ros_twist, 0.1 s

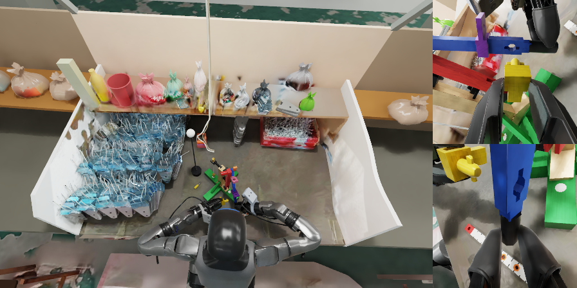R 221 -42 83, 21 81 -55, 82 -45 -35, 15. L 221 32 119, 53 -84 -13, -48 -17 -86, 22. Camera -134 31 1120, 56 4 -83, 7 -100 1

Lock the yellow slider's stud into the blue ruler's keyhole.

right_twist: {linear: {x: 0.000, y: 0.000, z: 0.000}, angular: {x: 0.00, y: 0.00, z: 0.00}}
right_gripper: {position: 0.000}
left_twist: {linear: {x: -0.007, y: -0.006, z: -0.020}, angular: {x: 0.02, y: 0.09, z: 0.01}}
left_gripper: {position: 0.000}
